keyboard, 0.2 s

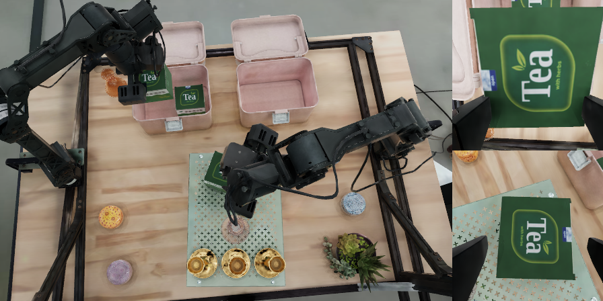R 9 759 180, -53 82 20, 33 -2 94, 79. L -225 805 427, 7 99 7, 11 7 -99, 66. Camera 1020, -1 96 28, 100 1 0

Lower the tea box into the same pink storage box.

R> a1 f2 L> f2 x10
